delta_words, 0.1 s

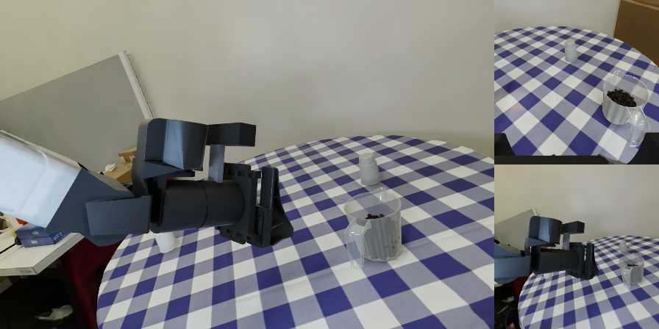R -31 236 387, 63 47 62, 70 2 -72, 48. Camera 339, -10 31 95, 95 30 0

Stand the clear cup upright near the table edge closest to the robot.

R right 24 up 13 near 25 ccw 4 tipright 3 open 1
